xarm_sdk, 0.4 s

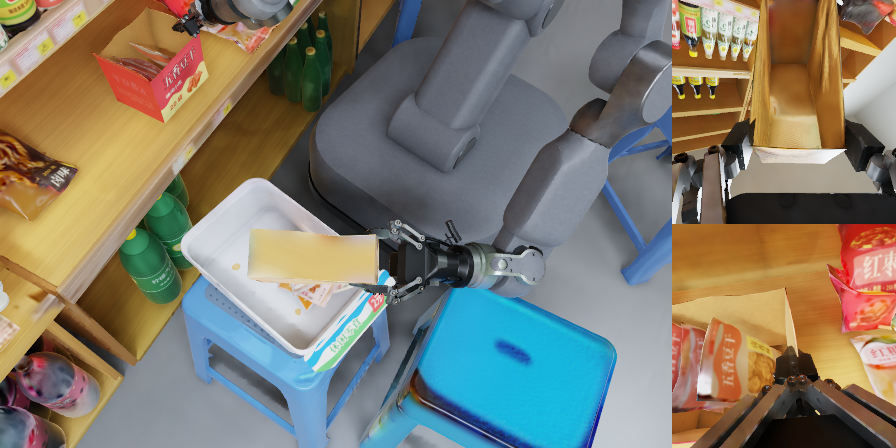R 265 -447 137, 14 -75 -64, -98 -18 0, 2. L 460 176 206, 68 -62 39, 73 57 -37, 71. Camera 762 372 960, -38 -30 -88, -64 77 2
right.set_servo_cartesian([264.8, -447.0, 136.9, -179.8, -50.0, -79.7])
right.set_gripper_position(17)
left.set_servo_cartesian([460.1, 176.0, 206.3, -43.3, 57.2, -90.4])
left.set_gripper_position(682)

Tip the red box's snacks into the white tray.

right.set_servo_cartesian([264.8, -447.1, 136.9, -179.8, -50.1, -79.7])
right.set_gripper_position(0)
left.set_servo_cartesian([459.2, 174.3, 205.8, -43.3, 57.1, -90.3])
left.set_gripper_position(291)
